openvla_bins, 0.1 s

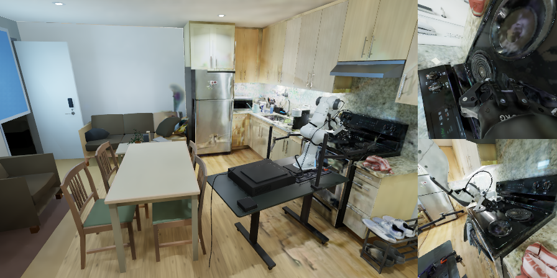R 1558 5 2363, 67 73 -15, -57 62 54, 32. Camera 899, 0 -95 -32

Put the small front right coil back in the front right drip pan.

134 129 133 124 133 124 91
